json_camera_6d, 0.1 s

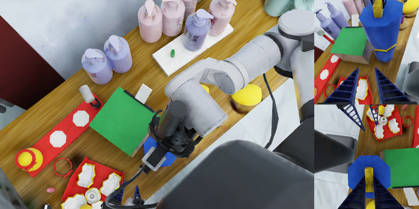R 13 118 878, -24 49 84, -79 -60 12, 16. L -74 229 906, 16 -67 73, 90 40 18, 36. Camera 1135, 0 -20 -98
{"right": {"position": [0.013, 0.118, 0.878], "rotation": [-0.567, 0.635, -0.525, -0.789, -0.601, 0.125], "gripper": 0.016}, "left": {"position": [-0.074, 0.229, 0.906], "rotation": [0.413, -0.624, -0.664, 0.897, 0.403, 0.180], "gripper": 0.036}}

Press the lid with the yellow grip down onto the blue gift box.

{"right": {"position": [0.014, 0.120, 0.889], "rotation": [-0.569, 0.635, -0.522, -0.788, -0.602, 0.128], "gripper": 0.000}, "left": {"position": [-0.074, 0.229, 0.906], "rotation": [0.413, -0.623, -0.664, 0.897, 0.403, 0.180], "gripper": 0.036}}
